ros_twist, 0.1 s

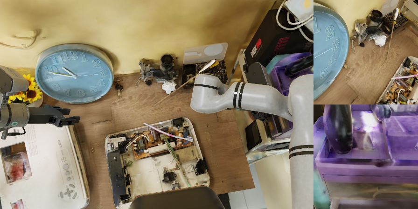R 339 -367 168, 2 -71 -70, -100 -3 1, 62. L 375 221 252, 16 -58 -80, -70 -64 32, 43. Camera 109 12 962, 34 -5 -94, -16 -99 0

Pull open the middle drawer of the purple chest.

right_twist: {linear: {x: 0.000, y: 0.000, z: 0.000}, angular: {x: 0.00, y: 0.00, z: 0.00}}
right_gripper: {position: 0.062}
left_twist: {linear: {x: 0.000, y: 0.000, z: 0.000}, angular: {x: 0.00, y: 0.00, z: 0.00}}
left_gripper: {position: 0.044}
